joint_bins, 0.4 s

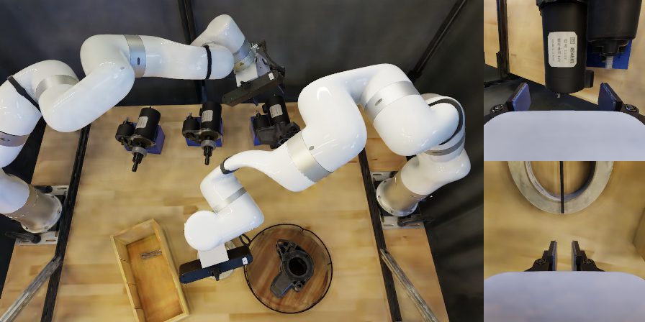R joints 185 -31 -170 79 -31 52 -70, -78 34 83, 30 8 -95, -25 97 0, 17. L joints 33 51 -8 114 -22 41 128, 314 -171 130, -11 -48 -87, -12 87 -47, 88. Camera -324 -67 998, 43 -1 -90, -4 -100 -1

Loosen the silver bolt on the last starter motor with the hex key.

147 120 132 131 125 132 152 47 124 147 128 145 130 125 126 255
